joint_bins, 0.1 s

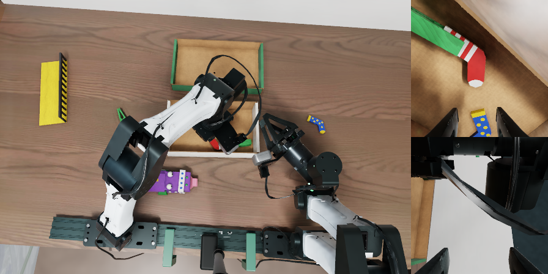R joints 5 75 9 70 -40 -89, 299 -120 204, 72 70 4, -4 -2 100, 45. L joints -38 118 91 -65 3 99, 300 14 81, -6 -2 -100, -70 71 3, 30. Camera 10 23 925, 31 1 -95, 6 -100 1

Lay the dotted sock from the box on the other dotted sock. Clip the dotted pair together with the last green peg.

128 128 128 128 128 128 129 131 122 121 132 129 117 95
